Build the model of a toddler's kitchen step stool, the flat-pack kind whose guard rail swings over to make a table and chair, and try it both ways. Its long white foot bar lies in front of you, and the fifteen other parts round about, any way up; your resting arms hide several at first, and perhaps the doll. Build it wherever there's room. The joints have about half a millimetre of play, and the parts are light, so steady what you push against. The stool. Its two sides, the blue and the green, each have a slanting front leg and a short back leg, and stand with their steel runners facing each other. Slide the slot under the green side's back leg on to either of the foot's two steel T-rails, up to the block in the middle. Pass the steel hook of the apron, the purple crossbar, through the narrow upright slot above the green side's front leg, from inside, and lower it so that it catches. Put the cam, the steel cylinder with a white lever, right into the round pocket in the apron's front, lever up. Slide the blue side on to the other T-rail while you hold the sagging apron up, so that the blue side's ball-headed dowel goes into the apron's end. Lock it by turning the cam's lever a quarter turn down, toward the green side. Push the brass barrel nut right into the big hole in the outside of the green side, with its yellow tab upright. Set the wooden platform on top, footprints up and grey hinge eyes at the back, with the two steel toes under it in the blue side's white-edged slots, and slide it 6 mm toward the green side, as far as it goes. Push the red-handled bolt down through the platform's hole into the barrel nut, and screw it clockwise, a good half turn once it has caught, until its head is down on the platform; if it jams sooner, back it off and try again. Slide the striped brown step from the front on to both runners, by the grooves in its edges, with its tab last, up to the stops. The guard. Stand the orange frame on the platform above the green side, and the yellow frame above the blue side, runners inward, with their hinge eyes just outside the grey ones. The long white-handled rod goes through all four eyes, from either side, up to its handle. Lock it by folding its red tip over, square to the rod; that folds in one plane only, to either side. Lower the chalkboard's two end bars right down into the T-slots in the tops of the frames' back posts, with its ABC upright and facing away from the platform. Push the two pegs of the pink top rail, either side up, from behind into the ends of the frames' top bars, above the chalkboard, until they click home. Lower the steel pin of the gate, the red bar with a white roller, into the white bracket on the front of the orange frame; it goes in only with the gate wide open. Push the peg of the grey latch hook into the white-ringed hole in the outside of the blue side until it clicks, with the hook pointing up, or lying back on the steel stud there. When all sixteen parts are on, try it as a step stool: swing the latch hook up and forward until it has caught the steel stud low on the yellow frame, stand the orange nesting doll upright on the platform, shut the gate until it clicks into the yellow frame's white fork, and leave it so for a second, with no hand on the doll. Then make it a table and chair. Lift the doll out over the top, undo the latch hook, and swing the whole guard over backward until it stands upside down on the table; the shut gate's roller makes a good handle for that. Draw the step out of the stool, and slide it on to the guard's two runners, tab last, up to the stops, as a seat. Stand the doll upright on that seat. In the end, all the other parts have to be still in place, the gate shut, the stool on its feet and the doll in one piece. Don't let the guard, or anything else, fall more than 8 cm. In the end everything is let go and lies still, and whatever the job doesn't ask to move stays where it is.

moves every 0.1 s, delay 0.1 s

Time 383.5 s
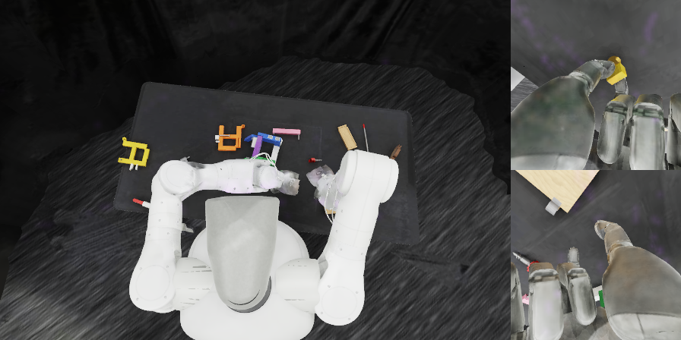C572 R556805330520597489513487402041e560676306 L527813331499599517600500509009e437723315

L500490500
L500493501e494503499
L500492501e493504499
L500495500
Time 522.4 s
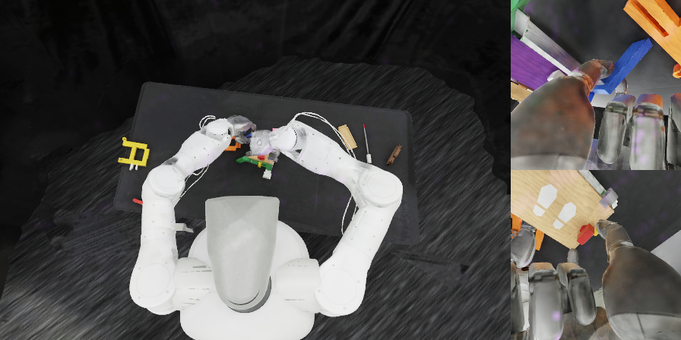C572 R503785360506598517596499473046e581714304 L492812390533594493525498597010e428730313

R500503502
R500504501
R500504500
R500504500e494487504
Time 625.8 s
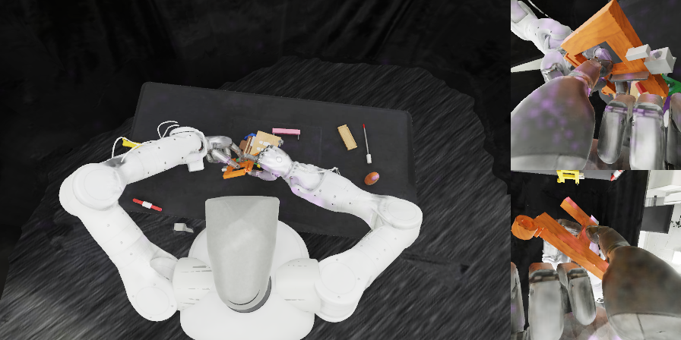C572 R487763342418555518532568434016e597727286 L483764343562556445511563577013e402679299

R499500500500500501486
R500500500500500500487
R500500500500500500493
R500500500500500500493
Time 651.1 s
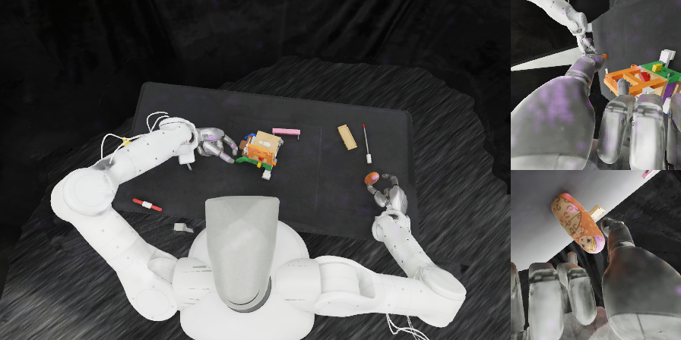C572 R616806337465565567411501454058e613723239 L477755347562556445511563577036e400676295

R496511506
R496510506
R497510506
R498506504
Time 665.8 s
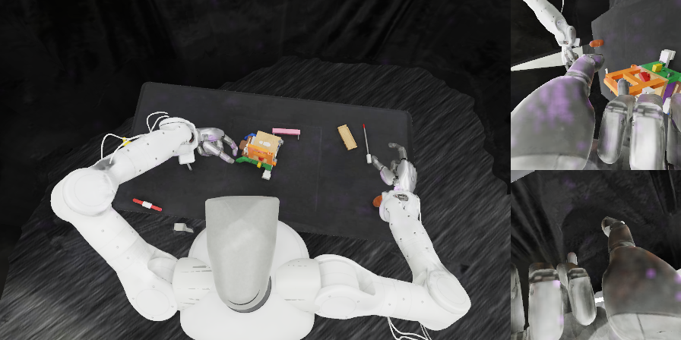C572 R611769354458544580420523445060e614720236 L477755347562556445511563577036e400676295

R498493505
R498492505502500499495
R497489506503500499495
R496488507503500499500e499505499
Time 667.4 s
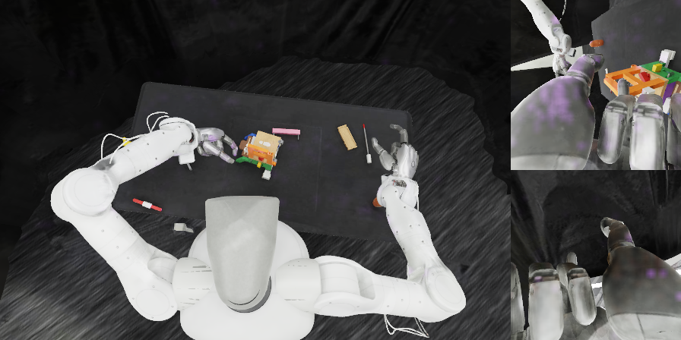C572 R606751364460533586422537450058e613724238 L477755347562556445511563577036e400676295

R496487505503500498500
R497487505503500498500e498508500
R498492503e497511498
R498492503502500500495
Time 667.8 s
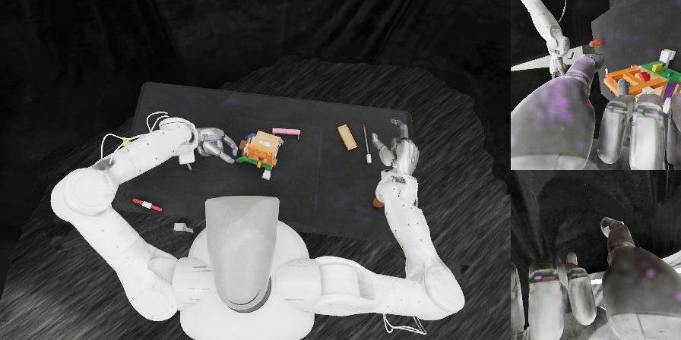C572 R604746366462531587423541451058e613725239 L477755347562556445511563577036e400676295

R497488503503500499495
R497486503504501499500
R497486504504501499500
R497486504503501498500
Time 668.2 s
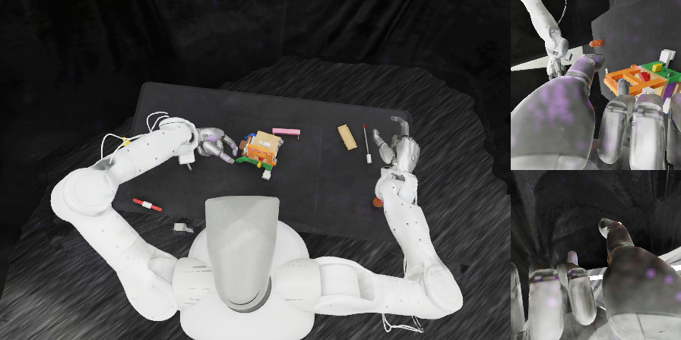C572 R603742368463527589423544454053e612726240 L477755347562556445511563577036e400676295

R497486504503501498500e497510500
R497486504504500499500e496514499
R497487503504500500500
R498492502
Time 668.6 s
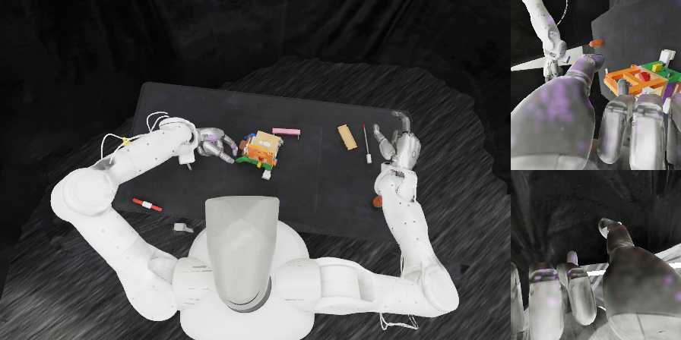C572 R602736369464524590423548457053e612728240 L477755347562556445511563577036e400676295

R498492501502501499500
R497488502503501499500
R497485502504501499500e496510500
R497486502504501498500e495513499
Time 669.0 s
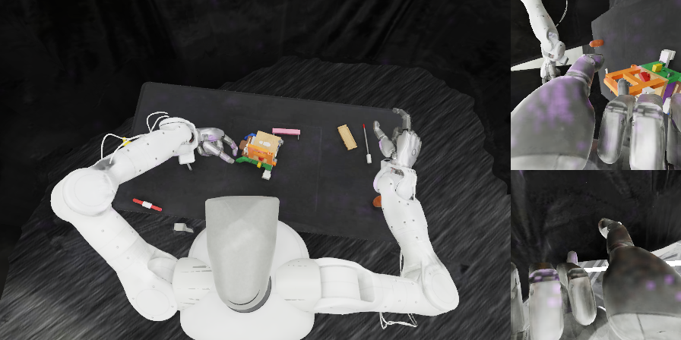C572 R601732370465521591424550459053e612729241 L477755347562556445511563577036e400676295

R497486502503501499500
R497486502503501499500
R497485502504501499500
R497486502504501499500e496509502
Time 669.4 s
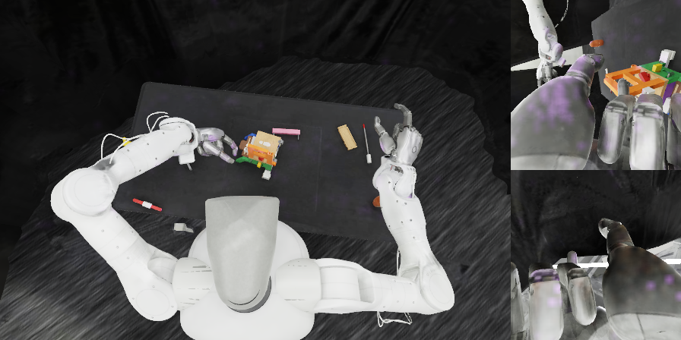C572 R600726371467517593424554463053e611731241 L477755347562556445511563577036e400676295

R499491501e495512500
R499491500502501500500
R498488500503502499500
R499486501504502499500
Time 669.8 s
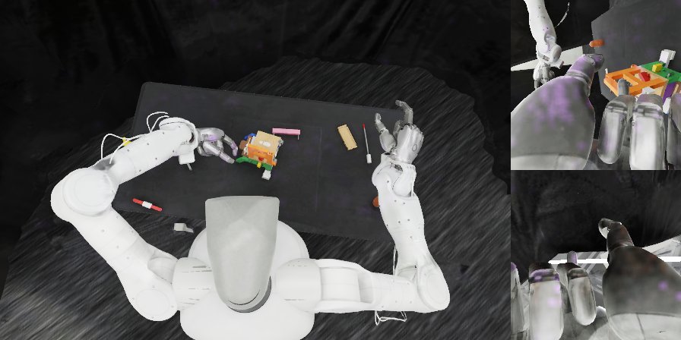C572 R599721371468513594424556466053e609734242 L477755347562556445511563577036e400676295

R499486501503502499500e496508502
R498485500503502499500e495510502
R498485500504502499500
R499486501504502499500
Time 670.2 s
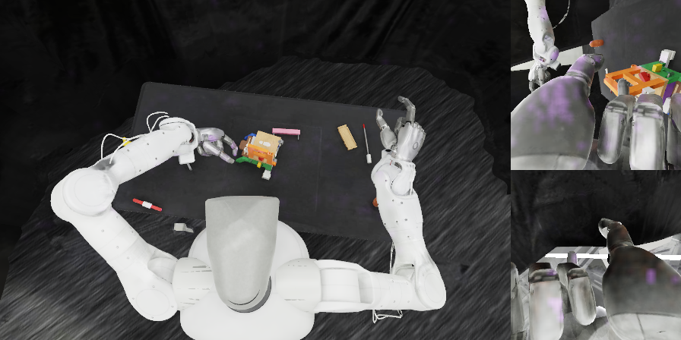C572 R598715372471509595424559472053e609736243 L477755347562556445511563577036e400676295

R505492503502504500494
R511497504500506501494e495509504
R513499505499506501500e494511504
R511499504500505502500
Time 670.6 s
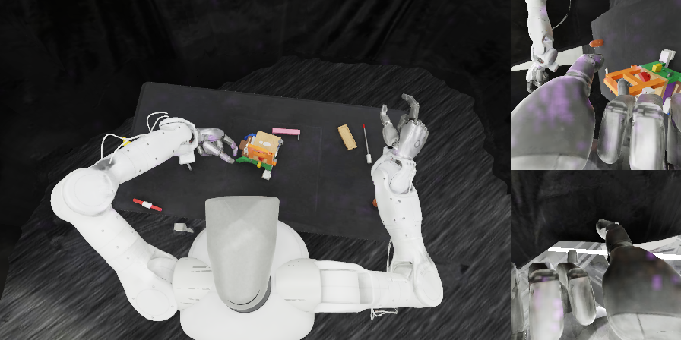C572 R601713373478507597423559478046e608738245 L477755347562556445511563577036e400676295

R510503503499504502500
R510508503497504501500
R509510504497503501500
R509509504497503502500e495508502
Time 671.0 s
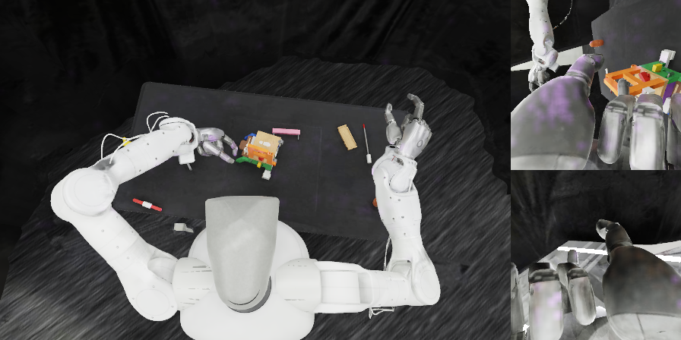C572 R605715374483509598420557481046e607739246 L477755347562556445511563577036e400676295

R510509503497503502500e495509501
R510509503498504501500
R510509503498504501500
R509508502497503502500
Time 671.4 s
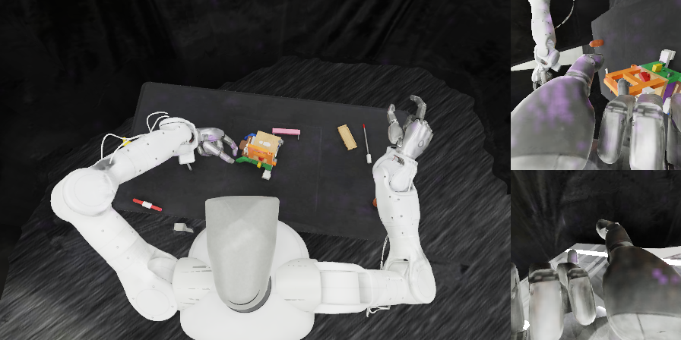C572 R609719376488513598418554483046e606741247 L477755347562556445511563577036e400676295

R508509502497502502496
R508511502497502502500
R508512502497503502500
R509511502497503502500
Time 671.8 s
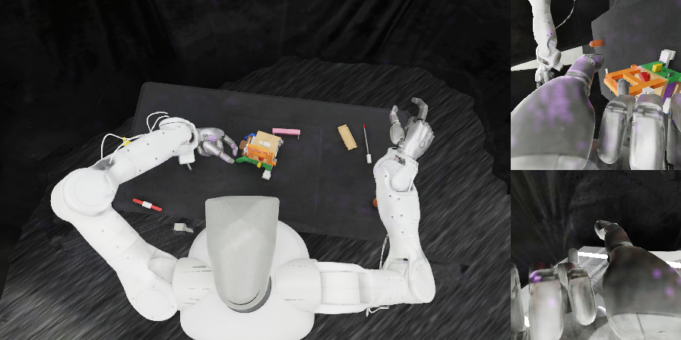C572 R613723376491517598416551483042e605742247 L477755347562556445511563577036e400676295

R508511502497503502500
R508511502497503502500
R508511502497503501500e495507501
R508511502497503501500e495508501
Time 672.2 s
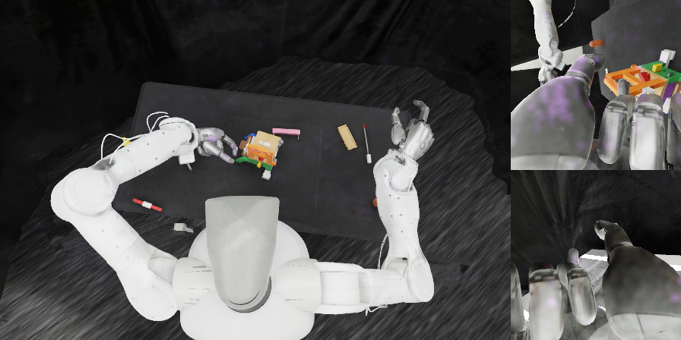C572 R616728377495521598414548485042e605742247 L477755347562556445511563577036e400676295

R505507501
R504507500498501502500
R506511500497502502500
R507513500497503502500
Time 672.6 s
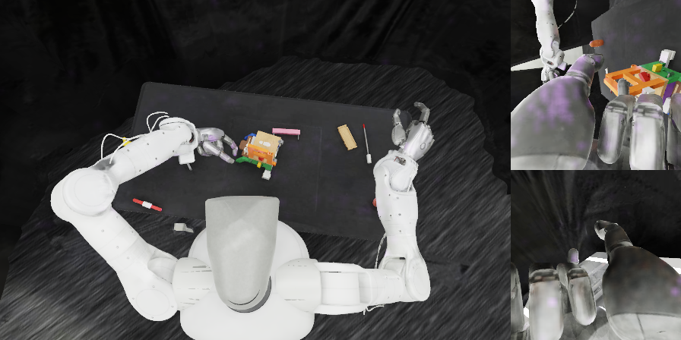C572 R619732377497524597412546486042e604744248 L477755347562556445511563577036e400676295

R506513501497502502500
R506512501497502502500
R506512501497502502500e494508501
R506512500496503502500e493510501
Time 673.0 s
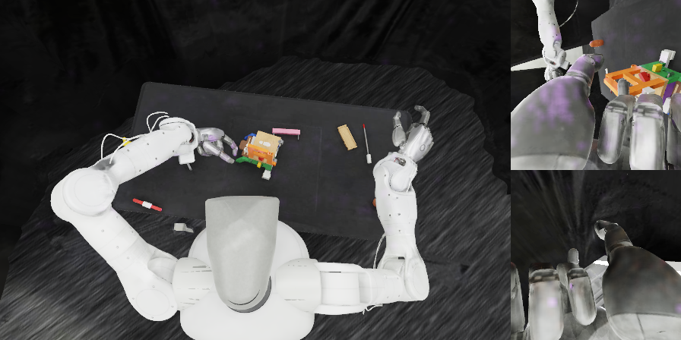C572 R621737378499529596410542487042e603745248 L477755347562556445511563577036e400676295

R506512500497503502500
R504507500
R503508500498501501500
R504511500497502502500
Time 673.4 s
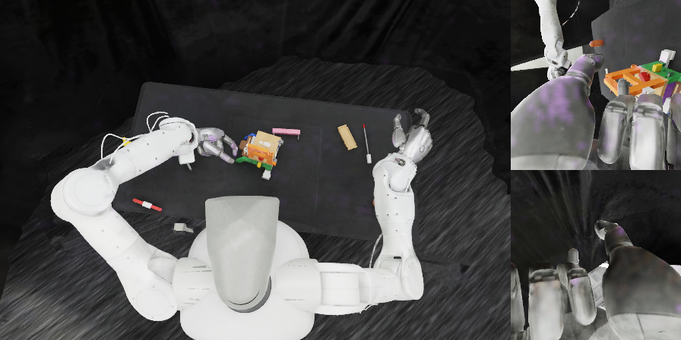C572 R623741378502532595409540488042e601748248 L477755347562556445511563577036e400676295

R505513500496502503500
R504513499497502502500e493509501
R504513499497502502500e491511501
R504514499497502503500
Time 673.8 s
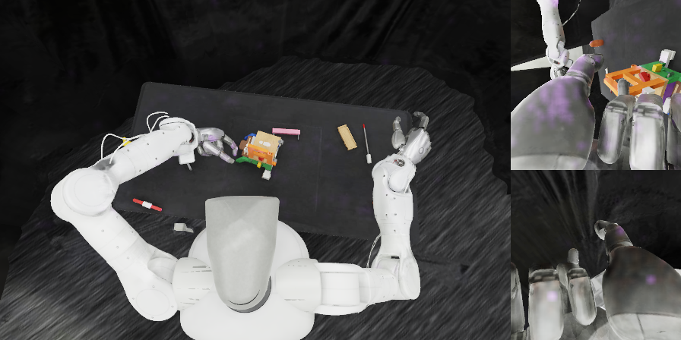C572 R625747377503537593407536489042e600750249 L477755347562556445511563577036e400676295

R505513499497502502500
R505514500496502502500
R503508500
R501508499498501501500e491509501
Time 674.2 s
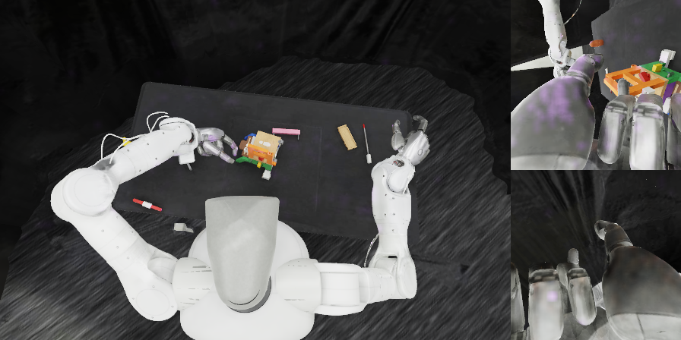C572 R627752377504541591406532490042e598751249 L477755347562556445511563577036e400676295

R502512499497502502500e489512501
R502514499497502503500
R502513498497502502500
R502514498497502502500
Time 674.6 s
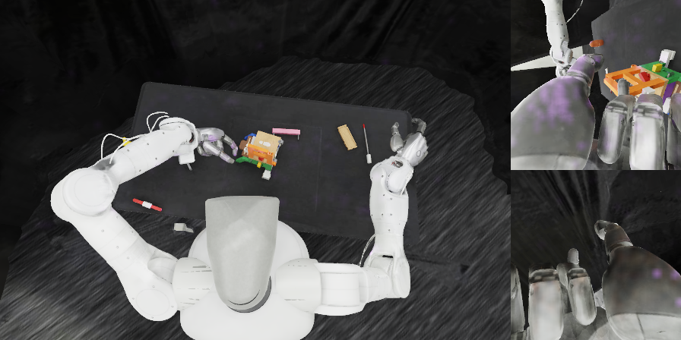C572 R628757376505545589405529491042e595754250 L477755347562556445511563577036e400676295

R502514498497502502500
R502514498496502502500e489510502
R502514498496502502500e487512502
R501508499
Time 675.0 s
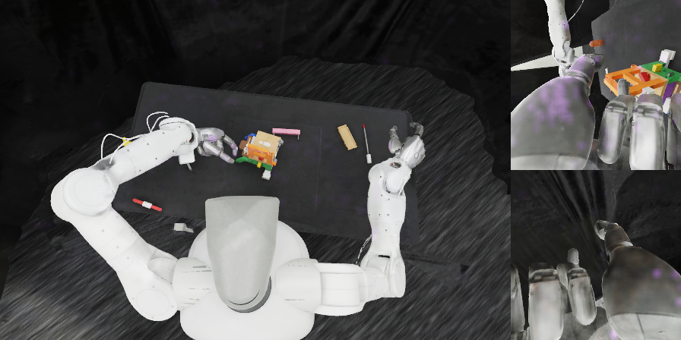C572 R628763376506550587404526492042e593757250 L477755347562556445511563577036e400676295

R501508499498501502500
R501512498497501502500
R500514498497501503500e488510502
R500514497497502503500e485512502
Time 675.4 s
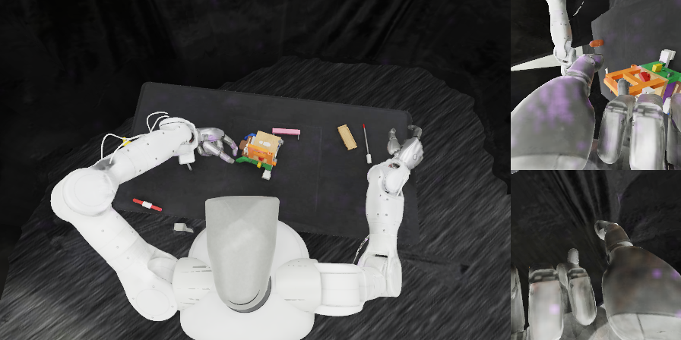C572 R629767375506553585403523493042e591758250 L477755347562556445511563577036e400676295

R499514497497502502500
R500514498497501502500
R500514498497501502500
R500514498497502502500e486510503
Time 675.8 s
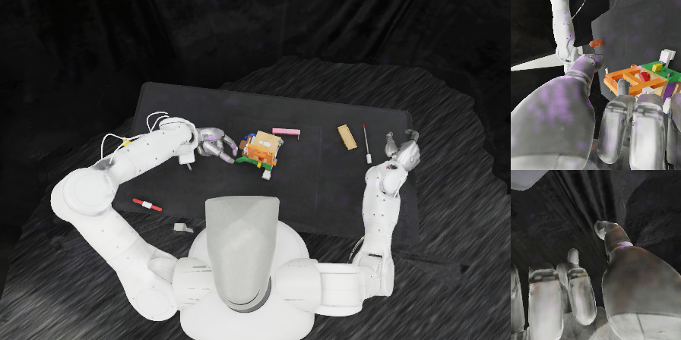C572 R628773374506557582402519494042e587762251 L477755347562556445511563577036e400676295

R500509498498501502500e483511504
R498508498498501502500
R498511498497501502500
R498514497496501502500
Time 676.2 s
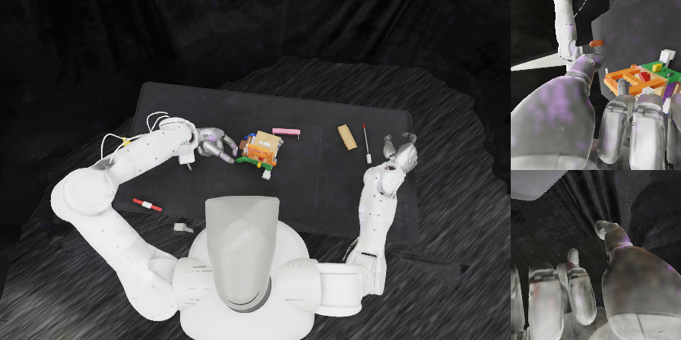C572 R628778373506560580401516495042e583765252 L477755347562556445511563577036e400676295

R498514497497501502500e484509503
R498514497497501502500e480511504
R497514497497501503500
R498513497497501503500
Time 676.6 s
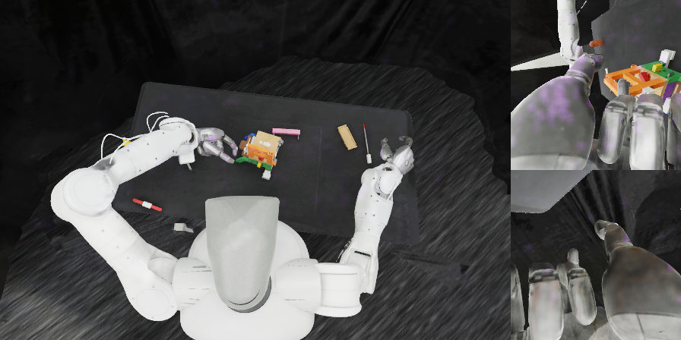C572 R627783372505564577401512496042e578767253 L477755347562556445511563577036e400676295

R498514496496502503500
R499508498e484507505
R498508498498500501500e481508505
R495512497498500502500
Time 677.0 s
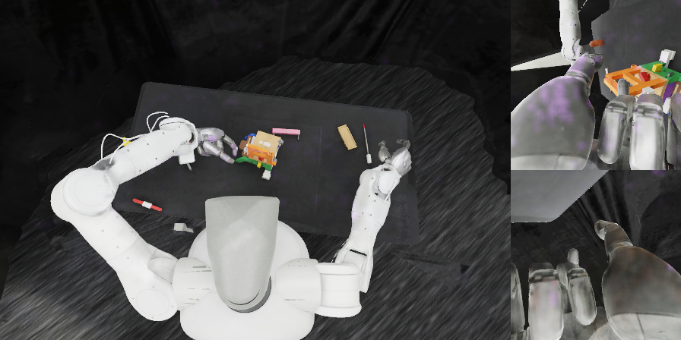C572 R626788371504567574400509497042e575769254 L477755347562556445511563577036e400676295

R495513496497501502500
R496513495497501502500
R496514496497501502500e487505502
R495514496496501503500e485505504
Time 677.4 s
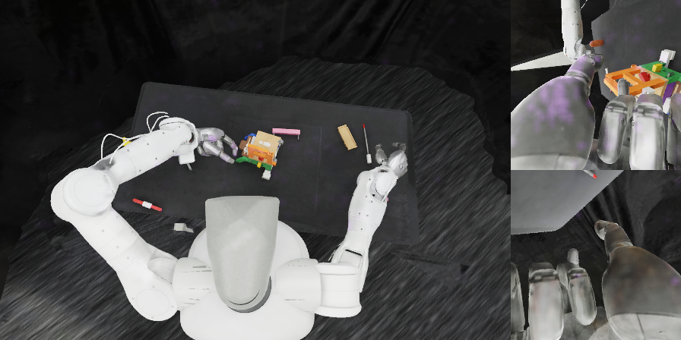C572 R625793369503570571400506497042e571770254 L477755347562556445511563577036e400676295

R494513496497501503500
R496513496497501502500
R498508497
R497507497498500501500
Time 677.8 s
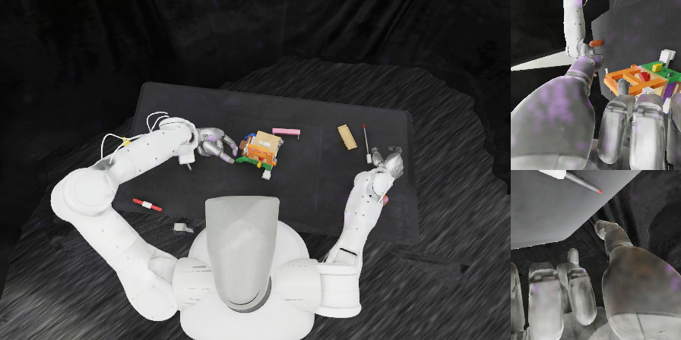C572 R623798368501573568400502498042e567772255 L477755347562556445511563577036e400676295

R496510496498501502500
R495511496497501502500e489503502
R496510497e489503503
R496508498498500501500
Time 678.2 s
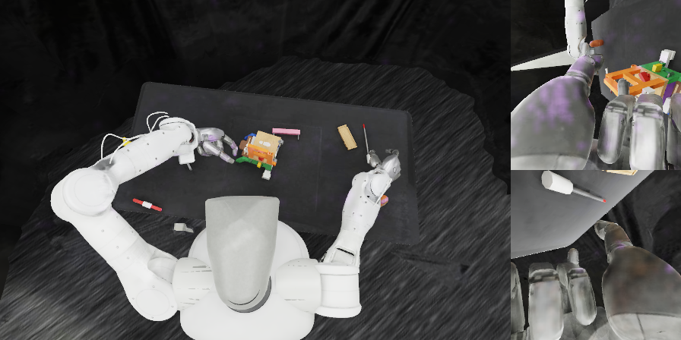C572 R621802366500575566400500499042e565772255 L477755347562556445511563577036e400676295

R497507497498500501500
R497507497498501502500
R496507497
R497505498
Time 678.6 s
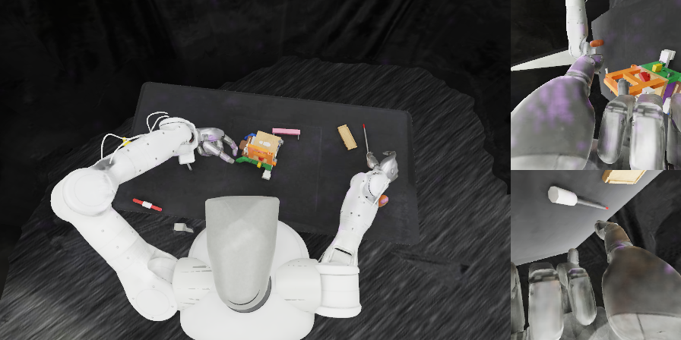C572 R619805366498577564400498500042e564773255 L477755347562556445511563577036e400676295

R498505498499500501500
R498505498
R498505498498500501500
R498504499
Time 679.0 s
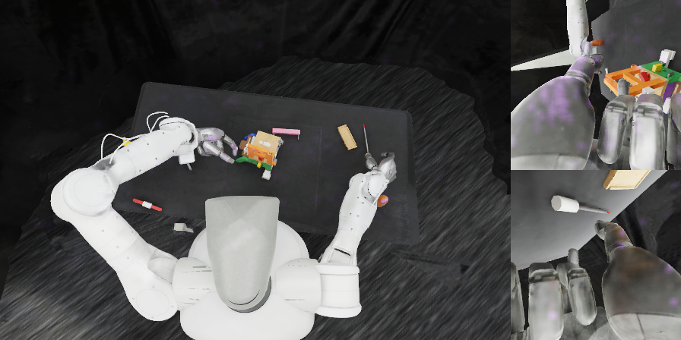C572 R618807365497578563400497500042e563773255 L477755347562556445511563577036e400676295

R499502499
R499502499
R499503499
R499504499499501501500
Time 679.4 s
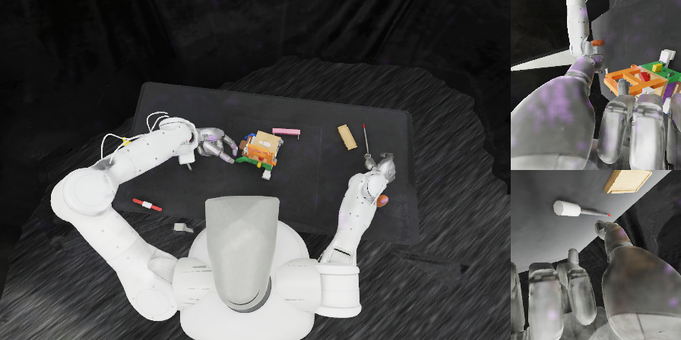C572 R618808365497578562400496500042e563773255 L477755347562556445511563577036e400676295

R498504498
R498503498
R499503498
R499503499499500500500
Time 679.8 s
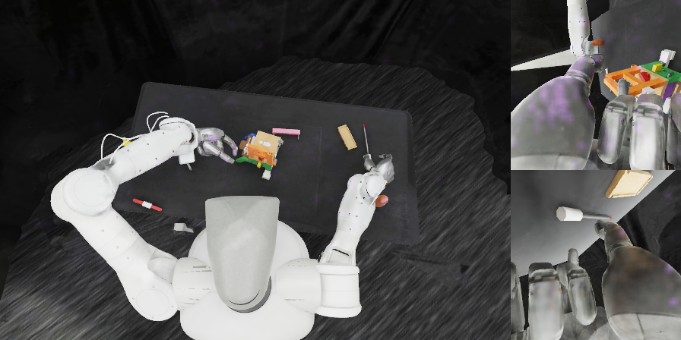C572 R617809364497578562400495501042e562773255 L477755347562556445511563577036e400676295

R498504499
R498504499499500501500
R499502499
hold
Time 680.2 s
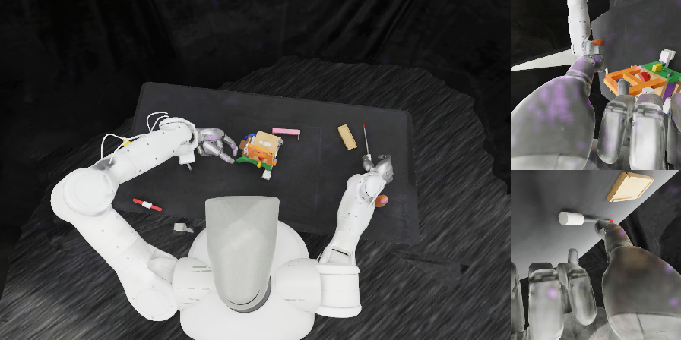C572 R617810364496579561400495500042e562773255 L477755347562556445511563577036e400676295

hold
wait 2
R500504502
R500508504
R500510506
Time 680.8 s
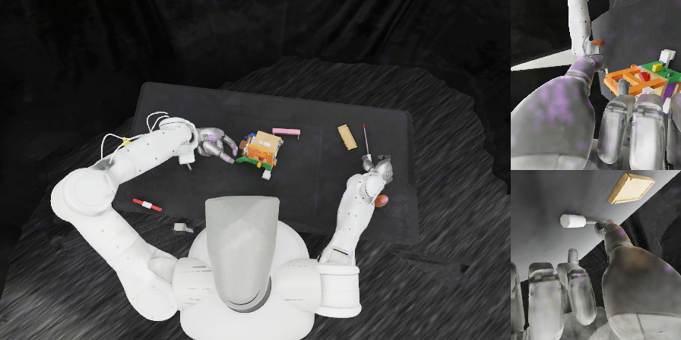C572 R617812364496579561400494501042e562773255 L477755347562556445511563577036e400676295

R500511506
R499511506
R499507504
R500506504
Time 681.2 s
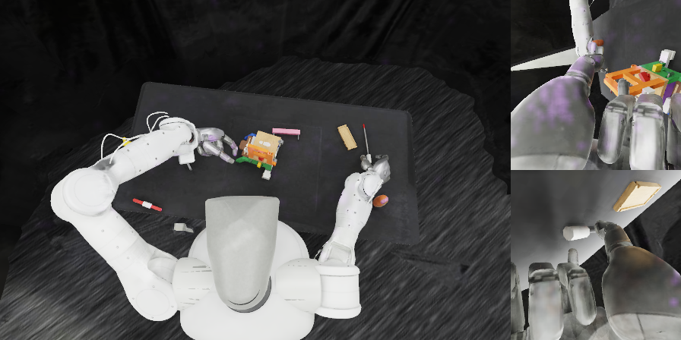C572 R616816366496579561400494501042e562773258 L477755347562556445511563577036e400676295

R500507504
R500505504499499500493
R500504504499499500493
R501502503500500500491
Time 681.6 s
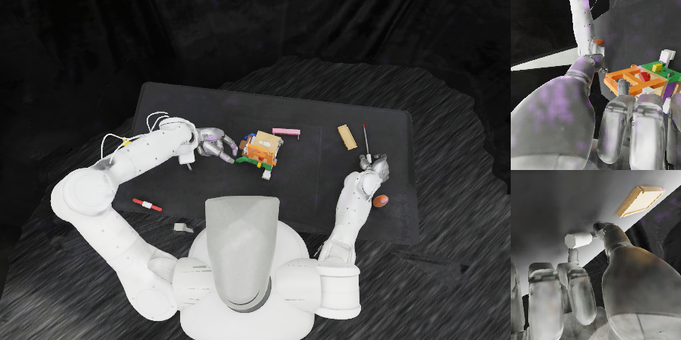C572 R616819368495580560400494500036e562772260 L477755347562556445511563577036e400676295

R501501502500500499494
R501500503500500499491
R500500503500500500495
R500500502501500500495
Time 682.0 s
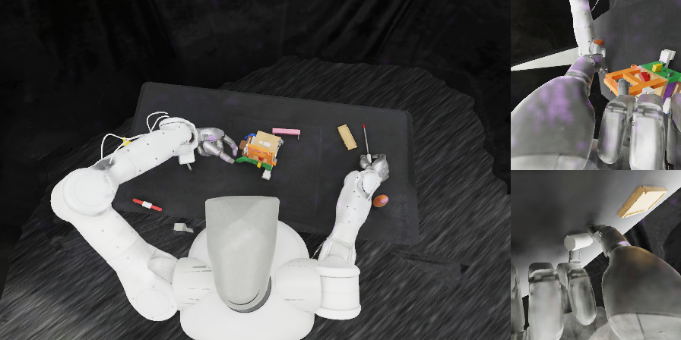C572 R617820369496580560400494501021e563772261 L477755347562556445511563577036e400676295

R501501501e505499499
R500500501500500500481e505499499
R501500500499500500483
R500500500500500500489
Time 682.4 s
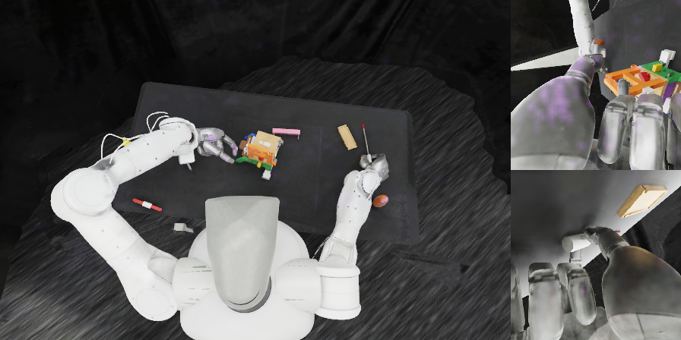C572 R617820369496580560400494501014e564771261 L477755347562556445511563577036e400676295

R500500500500500500489
R500500500500500500489
R500496500
R500492500
R500488500
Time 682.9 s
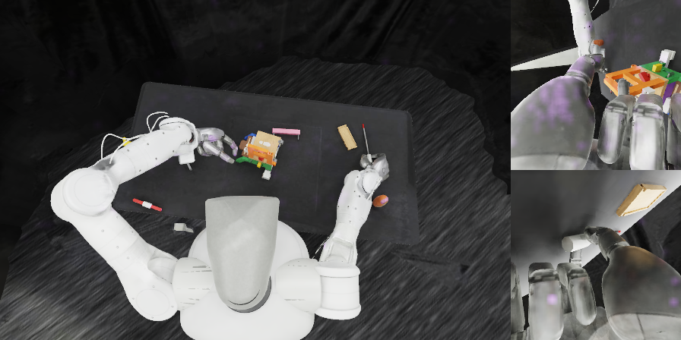C572 R617818369496580560400494500014e564771261 L477755347562556445511563577036e400676295

R501486500
R501486500
R500492500
R500494500
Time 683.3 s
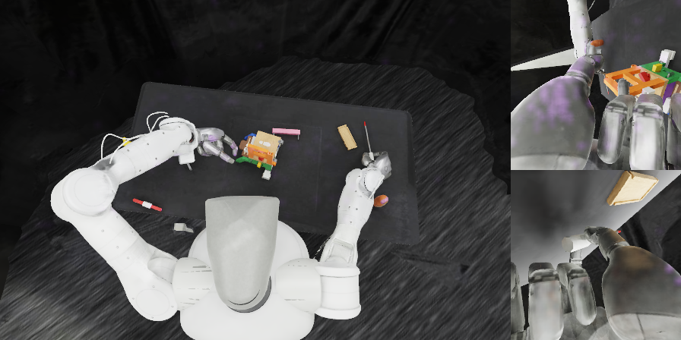C572 R617813369496580560400494500014e564772260 L477755347562556445511563577036e400676295

R500492500
R500495500
hold
hold
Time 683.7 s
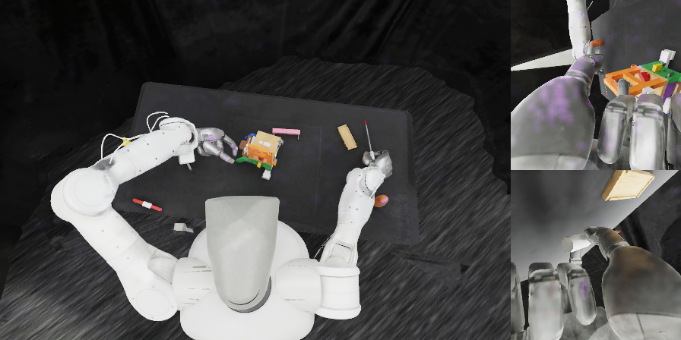C572 R617811369496580560400494500014e564772260 L477755347562556445511563577036e400676295

hold
R498500499500497500490
R495500499500494500490
R490500500500490500490
R487500499500487500490
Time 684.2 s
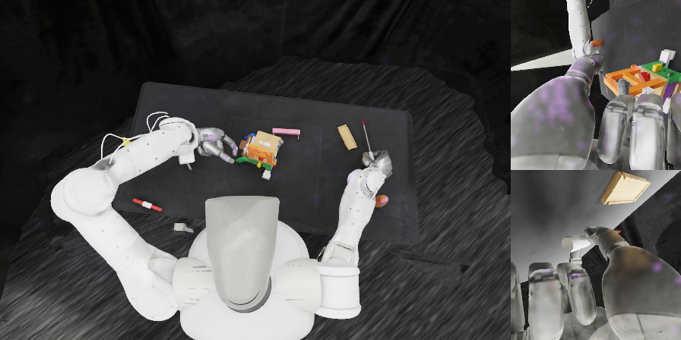C572 R615811369492580560400494494014e565772258 L477755347562556445511563577036e400676295

R490500499500490500490
R490501500500490500490
R487500500500487500490
R488500499500488499490
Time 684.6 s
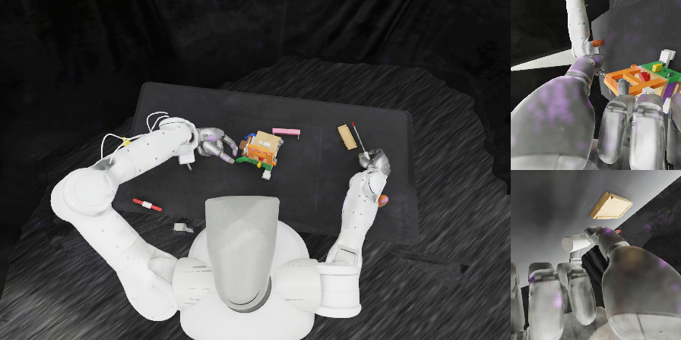C572 R610811369481580557403494477014e568771255 L477755347562556445511563577036e400676295

R488500499500488499490
R487500499500487500490
R489500499500489500490
R488501499500488500490
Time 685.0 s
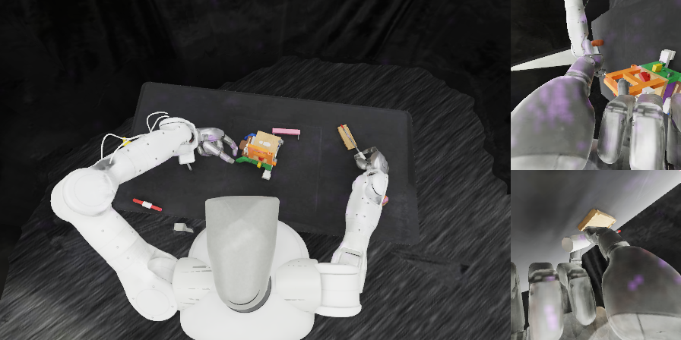C572 R605811369472580553409495460014e572770253 L477755347562556445511563577036e400676295

R486501499500486500490
R488500499500488500490
R488500500500489500490
R487501499500487500490
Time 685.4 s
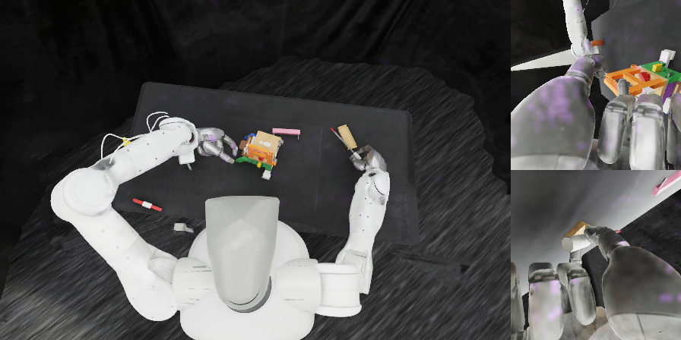C572 R600812369463580547417494444014e576769252 L477755347562556445511563577036e400676295

R489500500500488500490
R489500500500488500490
R486500500500487500490
R488500499500488500490
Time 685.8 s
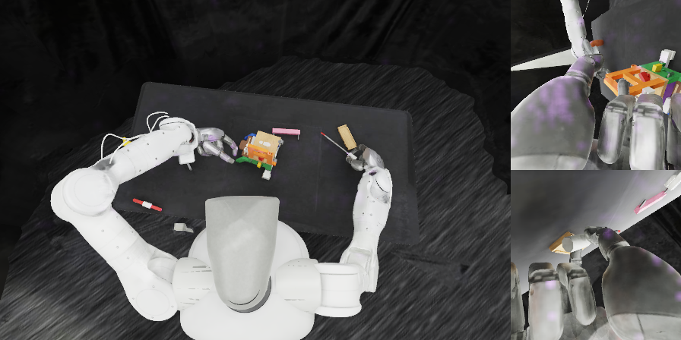C572 R594812368454580539429494430014e580766254 L477755347562556445511563577036e400676295

R488500499500488500490e513491505
R487500500500487500490e514490507
R489499500500488500490
R488499500500488500490
